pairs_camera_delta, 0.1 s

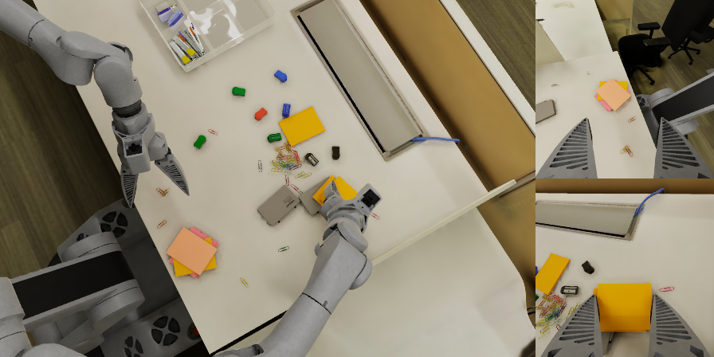R 195 51 1320, 16 -22 96, 73 68 3, 96. L -249 41 1222, 12 74 66, -98 21 -6, 119. Camera 1330, 0 -24 -97

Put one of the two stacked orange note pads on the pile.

R: position x=-7 y=-5 z=-29 rotation rx=+0.1 ry=+0.0 rz=-0.2 grip=-8 | L: position x=+0 y=+0 z=+0 grip=+1
